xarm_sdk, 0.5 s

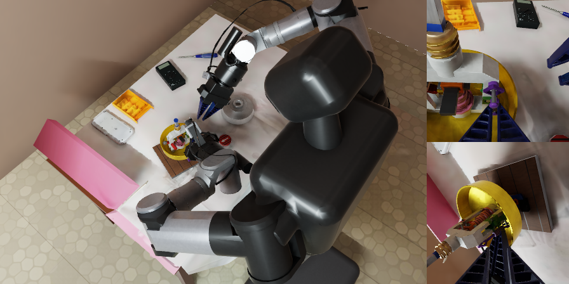R 418 -89 158, 22 62 -76, -53 -58 -62, 21. L 413 -31 106, 80 -32 -50, -29 -95 14, 8. Camera -42 415 1153, 32 -39 -86, -78 -62 -1
right.set_servo_cartesian([418.4, -89.5, 157.9, -140.5, 11.6, -32.9])
right.set_gripper_position(174)
left.set_servo_cartesian([412.7, -31.2, 105.9, 164.1, -58.7, -3.6])
left.set_gripper_position(66)

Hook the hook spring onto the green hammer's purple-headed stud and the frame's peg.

right.set_servo_cartesian([418.5, -89.6, 158.0, -140.5, 11.6, -32.9])
right.set_gripper_position(171)
left.set_servo_cartesian([409.8, -33.0, 114.9, 149.8, -56.1, 9.1])
left.set_gripper_position(0)
